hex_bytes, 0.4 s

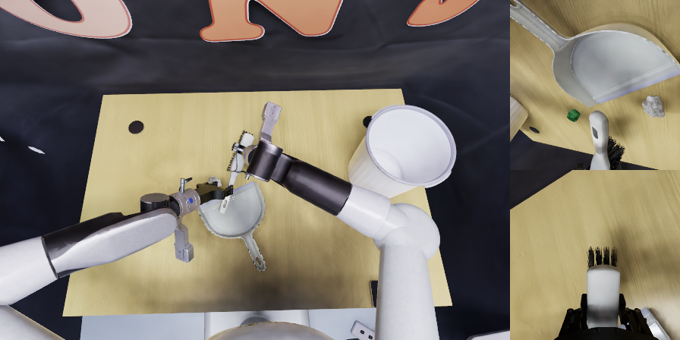R -35 826 372, -22 84 49, 89 38 -25, 36. L -96 801 244, 45 76 47, -89 33 31, 46. Camera 982, 0 94 35, 100 0 0

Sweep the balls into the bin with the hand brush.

800800800800800800FFF8048008D58057F88005C2
